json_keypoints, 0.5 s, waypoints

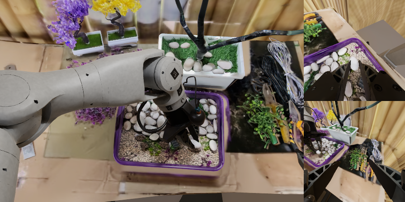R 255 -409 175, 75 31 -59, 38 -93 0, 82. L 292 -145 67, -46 -41 -79, -78 61 14, 24. Camera 110 -20 827, 38 -1 -92, -2 -100 0
{"right": {"points": [165.2, -446.3, 245.0, 235.7, -362.1, 174.7, 274.5, -456.6, 174.5]}, "left": {"points": [347.1, -95.6, 161.2, 274.5, -131.3, 69.8, 309.0, -158.1, 63.5]}}

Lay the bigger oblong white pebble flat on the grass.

{"left": {"points": [374.6, -109.6, 187.6, 322.8, -177.8, 101.6, 357.9, -191.3, 99.3]}}
